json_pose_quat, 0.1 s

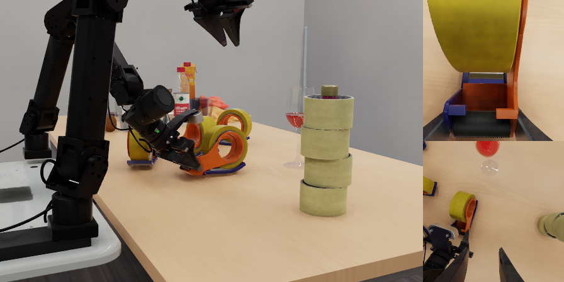R 350 -142 311, 46 17 -87, 32 -95 -2, 31. L 312 -27 28, 73 -1 -69, 4 -100 6, 60. Camera -103 -1048 288, 41 89 -18, 91 -42 0
{"right": {"position": [0.350, -0.142, 0.311], "rotation": [0.051, -0.955, -0.154, -0.248], "gripper": 0.031}, "left": {"position": [0.312, -0.027, 0.028], "rotation": [0.021, 0.918, 0.031, 0.395], "gripper": 0.060}}

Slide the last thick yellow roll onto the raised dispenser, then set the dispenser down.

{"right": {"gripper": 0.032}, "left": {"position": [0.311, -0.015, 0.022], "rotation": [-0.015, 0.918, 0.020, 0.395], "gripper": 0.019}}
